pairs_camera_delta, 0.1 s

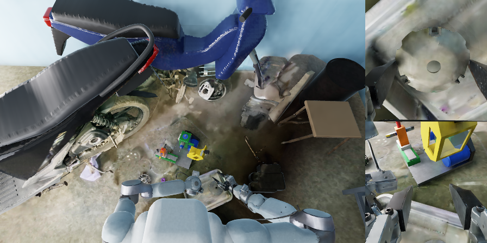R 214 349 1329, -66 -34 67, 71 -59 40, 46. L 83 487 1461, 7 42 91, 97 18 -16, 81. Camera 1557, 1 -44 -90

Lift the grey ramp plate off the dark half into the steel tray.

R: position x=-8 y=-15 z=-8 rotation rx=+5.4 ry=+0.1 rz=-4.4 grip=+1 | L: position x=-3 y=+7 z=+15 rotation rx=-0.1 ry=-0.5 rz=+0.0 grip=-12
